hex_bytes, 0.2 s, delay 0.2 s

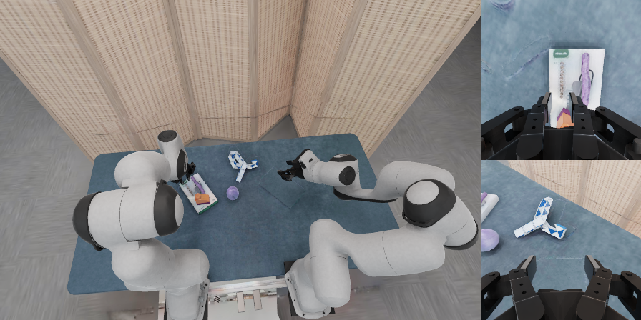R 189 1016 598, -55 67 50, 68 0 73, 60. L -273 1052 558, 0 100 -1, 81 1 59, 23. Camera 1190, -1 85 53, 100 1 0

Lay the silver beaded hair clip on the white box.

8008008008008008004BC800800800800800800B99
